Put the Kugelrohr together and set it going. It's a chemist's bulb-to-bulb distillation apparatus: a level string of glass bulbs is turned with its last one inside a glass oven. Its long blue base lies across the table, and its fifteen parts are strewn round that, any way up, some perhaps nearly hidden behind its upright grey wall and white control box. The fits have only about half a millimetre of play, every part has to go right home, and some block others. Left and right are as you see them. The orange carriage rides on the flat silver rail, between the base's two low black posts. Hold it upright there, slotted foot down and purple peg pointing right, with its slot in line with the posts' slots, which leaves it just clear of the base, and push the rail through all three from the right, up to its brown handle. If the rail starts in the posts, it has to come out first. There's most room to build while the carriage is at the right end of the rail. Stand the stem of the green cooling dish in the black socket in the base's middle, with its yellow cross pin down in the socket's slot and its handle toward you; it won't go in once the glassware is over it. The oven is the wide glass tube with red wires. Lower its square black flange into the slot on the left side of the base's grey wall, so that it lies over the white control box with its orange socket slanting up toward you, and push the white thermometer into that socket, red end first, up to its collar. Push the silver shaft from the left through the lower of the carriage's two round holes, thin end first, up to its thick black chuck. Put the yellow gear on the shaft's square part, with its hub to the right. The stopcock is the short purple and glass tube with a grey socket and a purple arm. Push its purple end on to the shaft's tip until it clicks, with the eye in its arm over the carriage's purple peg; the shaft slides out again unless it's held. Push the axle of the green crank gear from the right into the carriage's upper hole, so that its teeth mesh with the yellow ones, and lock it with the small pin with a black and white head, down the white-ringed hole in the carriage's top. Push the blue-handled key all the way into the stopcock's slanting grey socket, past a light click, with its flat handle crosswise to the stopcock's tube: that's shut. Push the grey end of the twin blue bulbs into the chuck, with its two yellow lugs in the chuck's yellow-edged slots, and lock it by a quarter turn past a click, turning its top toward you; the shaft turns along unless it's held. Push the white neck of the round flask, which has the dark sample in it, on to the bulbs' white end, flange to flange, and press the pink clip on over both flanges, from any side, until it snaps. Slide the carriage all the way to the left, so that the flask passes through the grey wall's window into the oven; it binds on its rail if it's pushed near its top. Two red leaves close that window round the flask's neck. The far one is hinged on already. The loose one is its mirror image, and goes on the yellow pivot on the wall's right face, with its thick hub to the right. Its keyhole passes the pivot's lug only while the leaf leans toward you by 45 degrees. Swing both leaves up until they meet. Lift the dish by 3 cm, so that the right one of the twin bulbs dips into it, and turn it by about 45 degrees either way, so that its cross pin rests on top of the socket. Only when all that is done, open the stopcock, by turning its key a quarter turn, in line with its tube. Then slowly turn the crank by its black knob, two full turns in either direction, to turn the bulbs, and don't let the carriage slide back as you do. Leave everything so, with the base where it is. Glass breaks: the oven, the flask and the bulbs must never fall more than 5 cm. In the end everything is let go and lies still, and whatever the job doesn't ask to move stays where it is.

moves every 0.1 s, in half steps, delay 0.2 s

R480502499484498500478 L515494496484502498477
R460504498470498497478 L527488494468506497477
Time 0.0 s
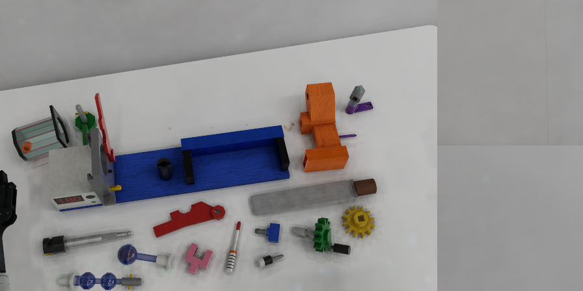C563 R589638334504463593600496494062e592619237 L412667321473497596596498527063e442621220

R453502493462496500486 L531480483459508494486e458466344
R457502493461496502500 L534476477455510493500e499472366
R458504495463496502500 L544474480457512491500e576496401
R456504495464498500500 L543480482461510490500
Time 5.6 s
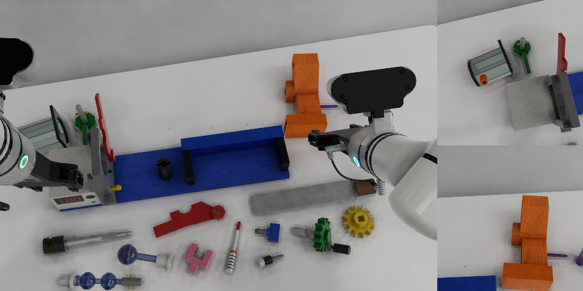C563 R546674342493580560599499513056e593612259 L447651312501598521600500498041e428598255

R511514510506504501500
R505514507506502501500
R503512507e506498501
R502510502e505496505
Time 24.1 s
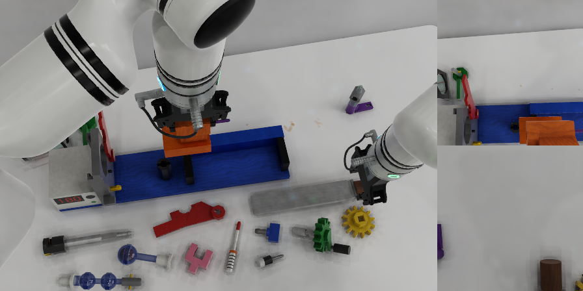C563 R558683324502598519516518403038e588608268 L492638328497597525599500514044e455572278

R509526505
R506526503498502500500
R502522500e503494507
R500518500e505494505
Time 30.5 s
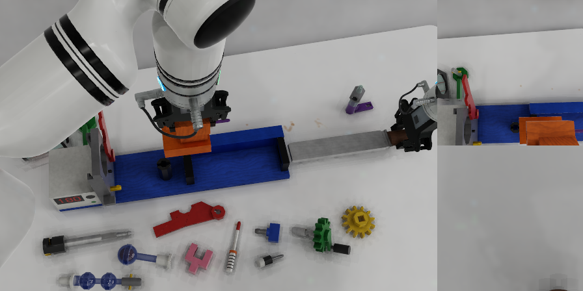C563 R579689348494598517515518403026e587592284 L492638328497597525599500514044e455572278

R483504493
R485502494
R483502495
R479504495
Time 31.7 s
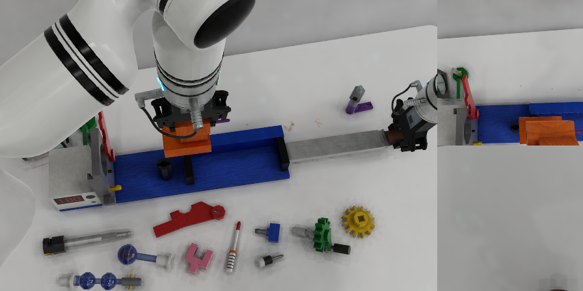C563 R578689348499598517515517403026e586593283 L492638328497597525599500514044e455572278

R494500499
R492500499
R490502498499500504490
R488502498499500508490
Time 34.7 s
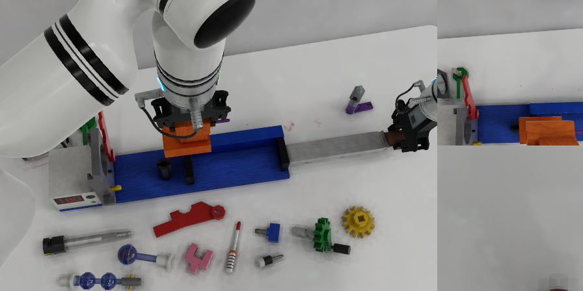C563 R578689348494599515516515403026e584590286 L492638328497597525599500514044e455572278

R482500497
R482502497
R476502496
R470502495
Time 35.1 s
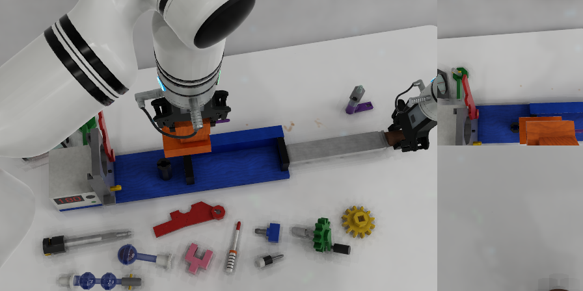C563 R578689348494599514516515402026e584590286 L492638328497597525599500514044e455572278

R470502495499498506490
R466502495499498508490
R460502494499498508490
R459502494499498508490
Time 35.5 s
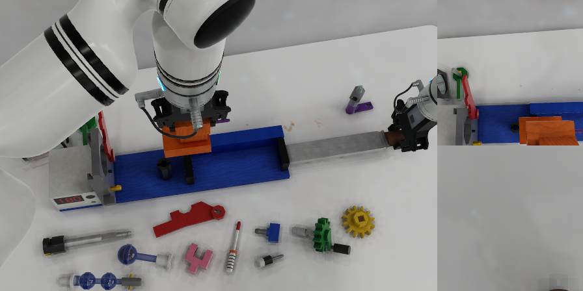C563 R578689348496599515516515402026e584590285 L492638328497597525599500514044e455572278

R500500500500500500490
hold
R494500499
R494500499
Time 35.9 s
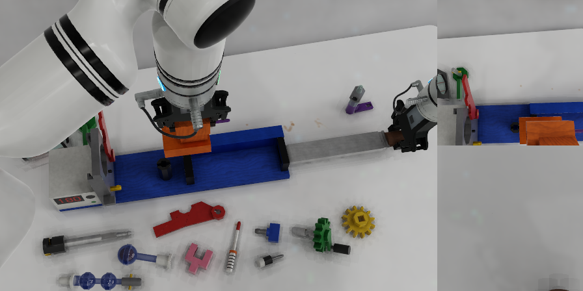C563 R578689348496599515516515402026e584591285 L492638328497597525599500514044e455572278

R492500499499498504490
R488500500499498506490
R486500498498498510490
R484500498498498510490
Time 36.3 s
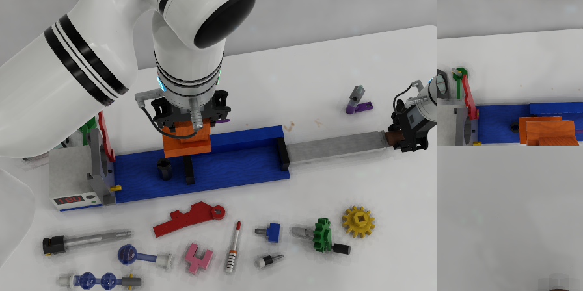C563 R578689348496599515516515403026e585591285 L492638328497597525599500514044e455572278

R484500498499498508490
R484500500
R484500498
R484500498
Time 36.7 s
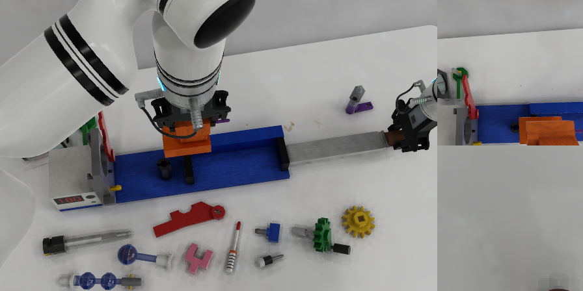C563 R578689348493599515517516403026e585590286 L492638328497597525599500514044e455572278

R484500498
R484500498
R484500498
R484500498
R484500498
R484500498
R488500498
R492500499
R496500499500500502490
R500498500
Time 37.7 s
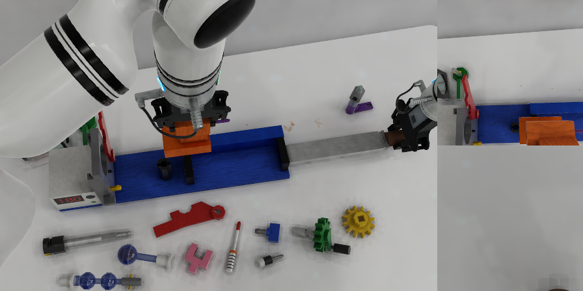C563 R578689348493599515517516403026e584590286 L492638328497597525599500514044e455572278

R500500500
hold
hold
hold
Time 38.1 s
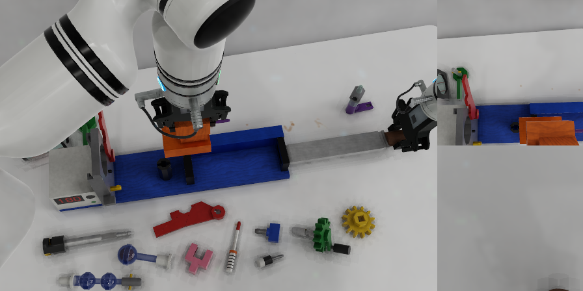C563 R578689348493599515517516403026e585590286 L492638328497597525599500514044e455572278

R496500499
R494498499
R494498499
R494500499
R488500498
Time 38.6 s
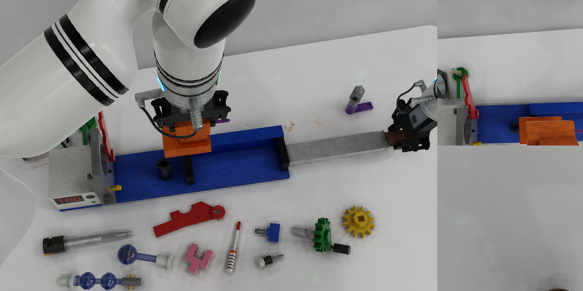C563 R578689348492599515516516403026e585590286 L492638328497597525599500514044e455572278

R482500497
R482500497
R478502497
R472502496
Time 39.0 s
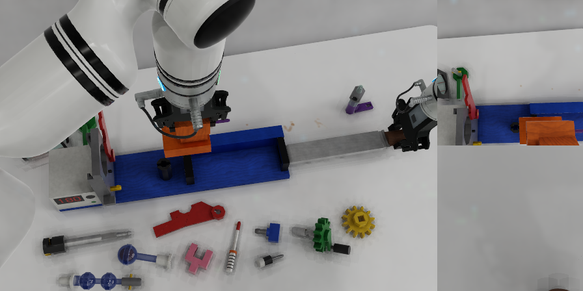C563 R578689348493599515516516403026e585590285 L492638328497597525599500514044e455572278

R472502496
R466502495
R460502494499498506490
R460502494499498508490
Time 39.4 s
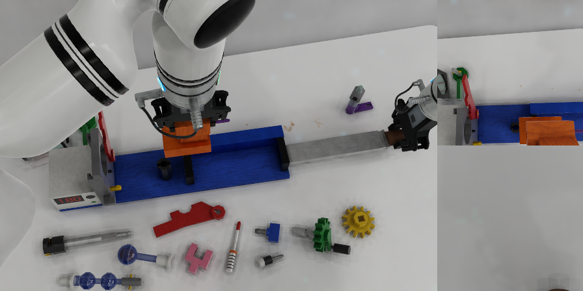C563 R578689348495599515516516403026e585591285 L492638328497597525599500514044e455572278

R500500500500500500490
hold
R494500499
R494500499
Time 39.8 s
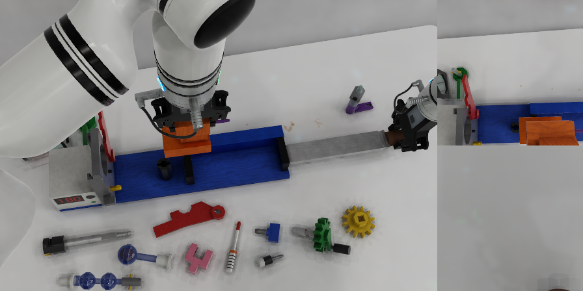C563 R578689348496599515516516403026e585591285 L492638328497597525599500514044e455572278

R488500498499498506490
R482500499498498510490
R484500498499498508490
R484498500
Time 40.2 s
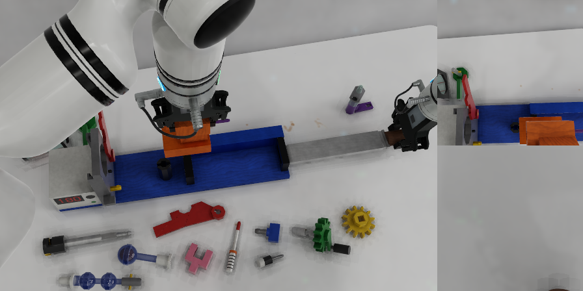C563 R578689348495599516516516403026e586591285 L492638328497597525599500514044e455572278

R484498500e493494505
R484500498
R484500498
R484500498
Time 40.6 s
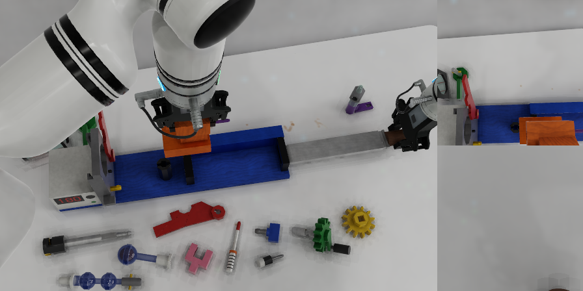C563 R578689348493599515517516403026e586591285 L492638328497597525599500514044e455572278

R484500498
R484500498e491494505
R484500498
R484500498
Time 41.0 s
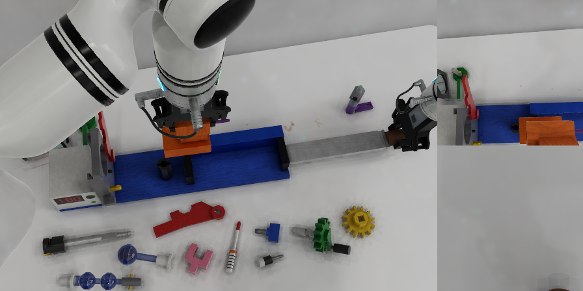C563 R578689348493599515517516403026e586591285 L492638328497597525599500514044e455572278

R490500498
R494500499e493492507
R498500500
R500500500498500502490
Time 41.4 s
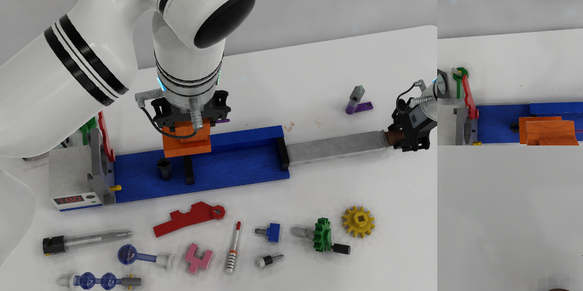C563 R578689348493599515517516403026e586590285 L492638328497597525599500514044e455572278

hold
hold
hold
hold
